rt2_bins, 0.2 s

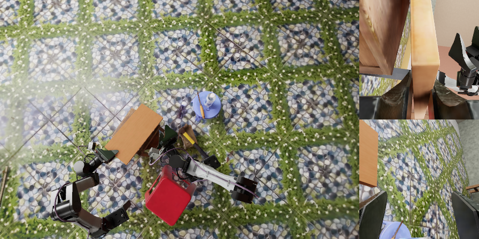R 288 -213 563, 98 15 -13, 19 -56 80, 77. L 338 88 426, 30 -95 -12, 8 -10 99, 15. Camera 165 -240 1483, 15 -8 -99, -49 -87 0

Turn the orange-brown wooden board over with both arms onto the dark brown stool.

0 131 115 125 137 132 121 45 128 128 124 127 128 128 255
